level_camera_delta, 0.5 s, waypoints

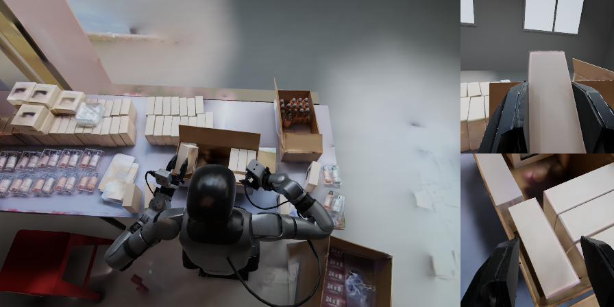R 71 934 389, -67 62 41, 53 2 85, 49. L -161 820 404, 35 -21 91, 92 -10 -38, 33. Camera 1058, 1 89 46, 100 -1 0

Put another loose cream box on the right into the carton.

R573494491516567513501 L541507556477491511467
